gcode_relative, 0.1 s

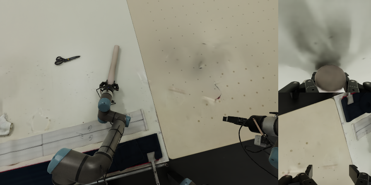R 447 -493 372, 30 30 -91, 29 88 38, 75. L 900 104 18, 76 -13 -64, 28 95 14, 51. Camera 424 -1 1175, 29 -8 -95, -18 -98 3

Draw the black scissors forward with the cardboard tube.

T1 G91 G1 X0.0 Y0.0 Z0.0 A0.0 B0.0 C0.0 S73.9
T2 G91 G1 X1.2 Y-0.7 Z10.7 A6.6 B-0.3 C-0.9 S10.6
